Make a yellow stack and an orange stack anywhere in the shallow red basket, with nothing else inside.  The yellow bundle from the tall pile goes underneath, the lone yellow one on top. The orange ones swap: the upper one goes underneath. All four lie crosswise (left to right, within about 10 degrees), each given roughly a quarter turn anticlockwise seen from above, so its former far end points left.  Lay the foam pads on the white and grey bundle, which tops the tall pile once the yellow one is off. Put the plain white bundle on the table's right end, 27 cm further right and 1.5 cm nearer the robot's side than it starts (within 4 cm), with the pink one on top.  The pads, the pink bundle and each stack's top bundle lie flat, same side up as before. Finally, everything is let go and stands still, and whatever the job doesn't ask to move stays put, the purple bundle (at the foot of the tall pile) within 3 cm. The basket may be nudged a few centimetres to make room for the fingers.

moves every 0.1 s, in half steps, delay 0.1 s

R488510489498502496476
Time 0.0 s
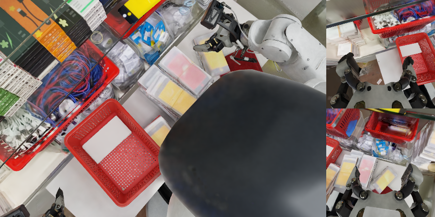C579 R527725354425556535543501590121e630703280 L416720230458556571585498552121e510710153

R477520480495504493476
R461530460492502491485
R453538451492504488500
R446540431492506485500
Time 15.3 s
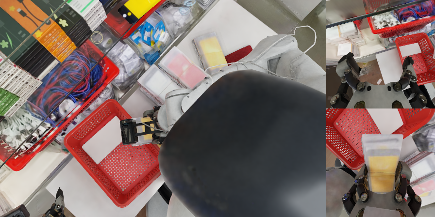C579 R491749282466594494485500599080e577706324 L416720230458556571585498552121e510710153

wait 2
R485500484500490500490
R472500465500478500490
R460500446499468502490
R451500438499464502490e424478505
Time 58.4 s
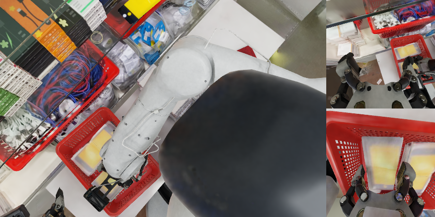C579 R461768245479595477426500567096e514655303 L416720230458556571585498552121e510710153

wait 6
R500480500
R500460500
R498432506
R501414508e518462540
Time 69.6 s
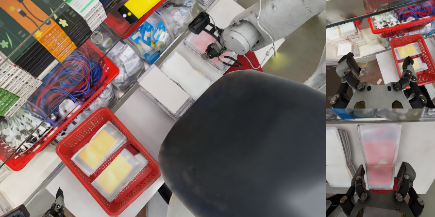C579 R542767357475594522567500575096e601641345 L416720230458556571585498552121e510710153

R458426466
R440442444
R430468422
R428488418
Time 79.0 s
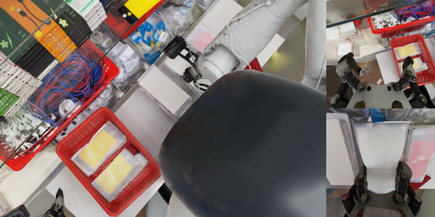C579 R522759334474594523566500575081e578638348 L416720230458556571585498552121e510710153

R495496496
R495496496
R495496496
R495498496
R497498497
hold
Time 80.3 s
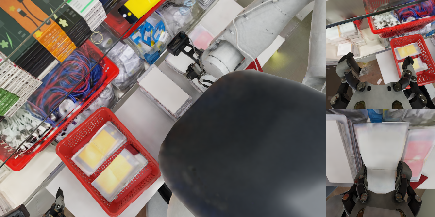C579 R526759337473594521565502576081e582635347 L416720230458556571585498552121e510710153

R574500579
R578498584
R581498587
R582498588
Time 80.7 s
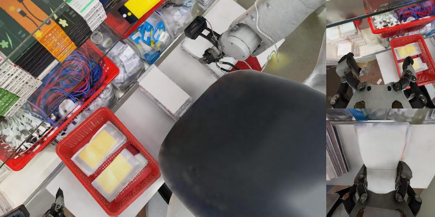C579 R540759351473594521565502576081e592630344 L416720230458556571585498552121e510710153

R583498587
R584498590
R581500587
R580502584
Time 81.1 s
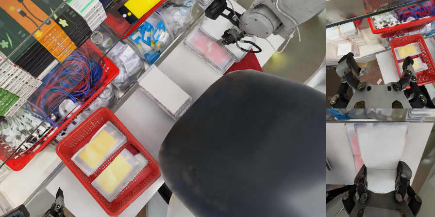C579 R557759369472594521565502576081e598627342 L416720230458556571585498552121e510710153

R562526563
R547550547
R525558520
R512554511
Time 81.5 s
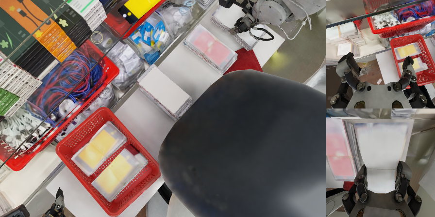C579 R567767378473594522566501575081e601632343 L416720230458556571585498552121e510710153

R505540504
R505530504
R503516503501500498517
R502504504501500498517
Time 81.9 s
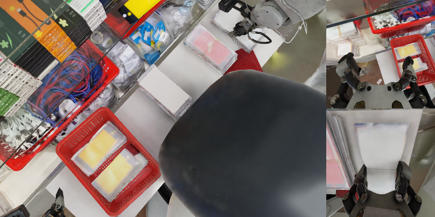C579 R567773378473594522566501575082e601638345 L416720230458556571585498552121e510710153

R503500503501500498514
R505500504
R503500503
hold
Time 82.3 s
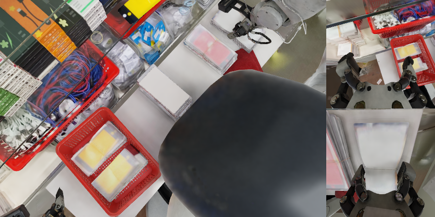C579 R567773378474594522566501576096e601638345 L416720230458556571585498552121e510710153

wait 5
R502482501
R502462501
R490438494
R481422488
R453434466
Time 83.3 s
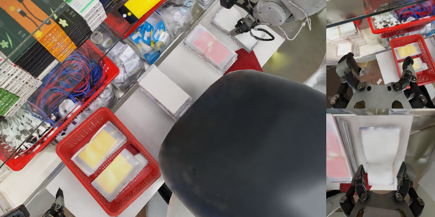C579 R567764378475594522566500575096e600631343 L416720230458556571585498552121e510710153

R431452445
R419476429
R416490429
R425500434
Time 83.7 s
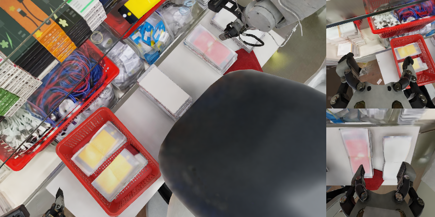C579 R552756367475594524566499575096e596624341 L416720230458556571585498552121e510710153

R435502440
R452500455
R462500464
R482500481
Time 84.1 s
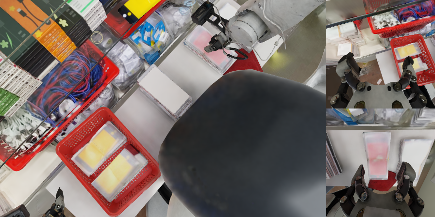C579 R542756358474594523566500575096e594625343 L416720230458556571585498552121e510710153

R492500491
R498500496
R498500496
hold
R498500496
hold
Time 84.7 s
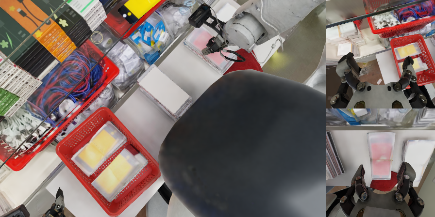C579 R541756357474594522566500575096e593626343 L416720230458556571585498552121e510710153

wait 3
R498516499
R498532499
R502550501
R502558501
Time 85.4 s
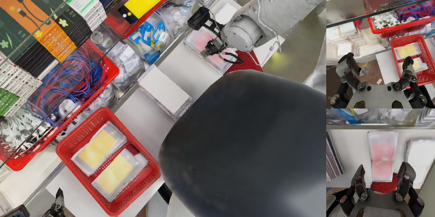C579 R540761357473594522565500576096e591630345 L416720230458556571585498552121e510710153

R504554501
R504546501
R503534500
R503526500
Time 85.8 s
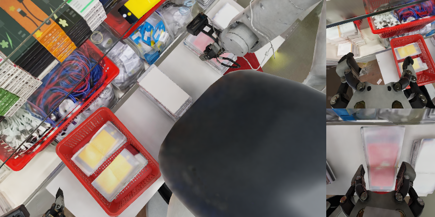C579 R541771356474594522566500575096e588638347 L416720230458556571585498552121e510710153

R500514503499500502460
R499504502499500502460
R499500502500500500460
R500500503500500500460
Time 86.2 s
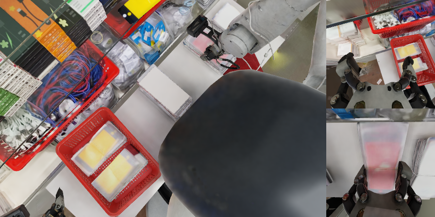C579 R541772356474594522566501575081e587640348 L416720230458556571585498552121e510710153

R502500501500500500460
R502500501500500500460
R502486501
R502474501
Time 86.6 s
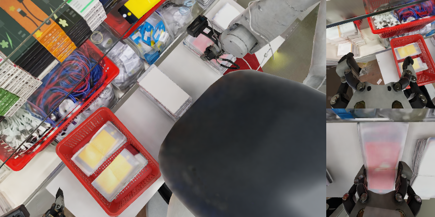C579 R541772356474594522566501575081e588639347 L416720230458556571585498552121e510710153

R497454500
R497442500
R495442503
R496448505
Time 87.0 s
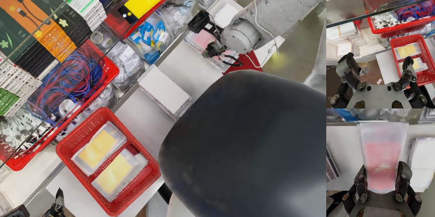C579 R541763356474594521566501575081e591632346 L416720230458556571585498552121e510710153

R497470503
R497488500
hold
hold
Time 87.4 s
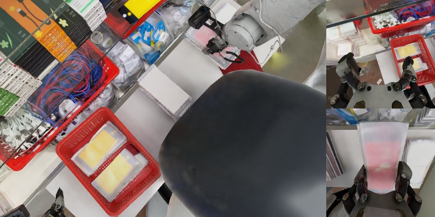C579 R541758357474594522566501575081e593628344 L416720230458556571585498552121e510710153

hold
R515500510
R528500522
R547500544
R559498554
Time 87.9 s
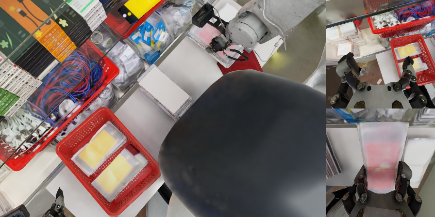C579 R545758359473594521565502576081e594627343 L416720230458556571585498552121e510710153

R571498565
R575498566
R569500561
R560504553
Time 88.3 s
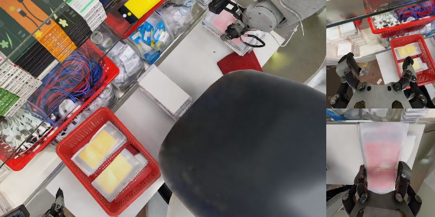C579 R558758370473594521565502576081e598625341 L416720230458556571585498552121e510710153

R544514541
R533524532
R519526514
R508522507
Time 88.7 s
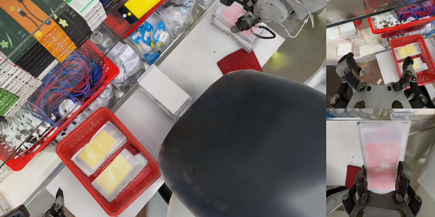C579 R567762378474594522566501575081e600628342 L416720230458556571585498552121e510710153

R500512503500498500517
R500504503500498500517
R500502503500500500514
hold
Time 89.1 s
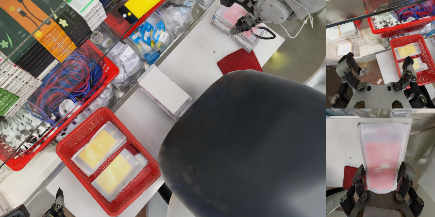C579 R567763378473594521565501576096e600630343 L416720230458556571585498552121e510710153

hold
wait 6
R500484500
R500470500
R496450499
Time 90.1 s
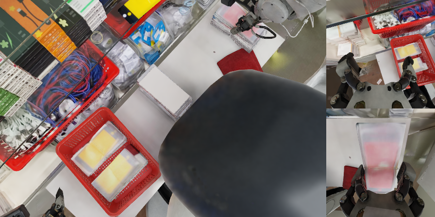C579 R567762378474594522566501575096e600628342 L416720230458556571585498552121e510710153

R497438497
R497434500
R499436502
R500448500
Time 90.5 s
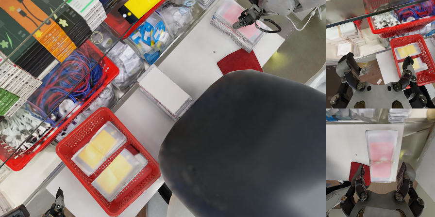C579 R567749378474594521565501576096e599617338 L416720230458556571585498552121e510710153

R498458499
R500478497
R498492499
hold
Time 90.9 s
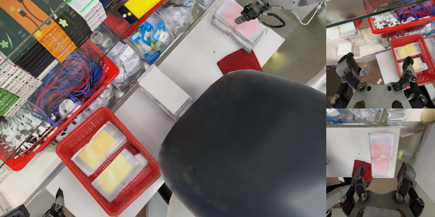C579 R567744378474594522565501576096e598612335 L416720230458556571585498552121e510710153

hold
hold
hold
hold
hold
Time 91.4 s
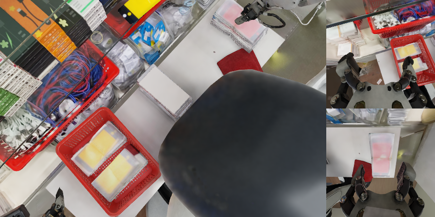C579 R567744378474594521565501576096e598612335 L416720230458556571585498552121e510710153

hold
hold
hold
hold
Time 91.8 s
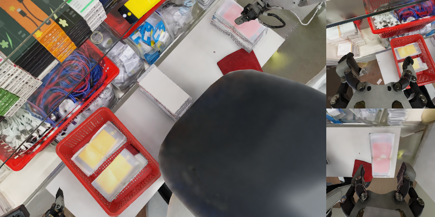C579 R567744378474594521565501576096e598612335 L416720230458556571585498552121e510710153

hold
hold
hold
hold
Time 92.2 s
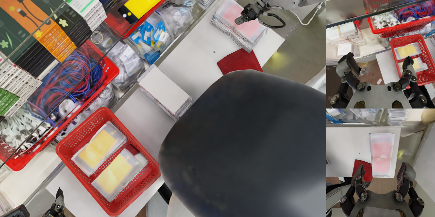C579 R567744378474594521565501576096e598612335 L416720230458556571585498552121e510710153

hold
hold
hold
hold
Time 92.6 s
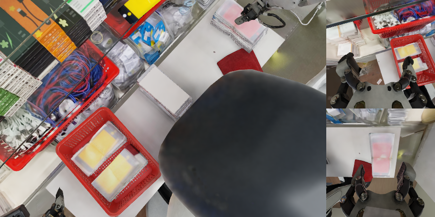C579 R567744378474594521565501576096e598612335 L416720230458556571585498552121e510710153

done
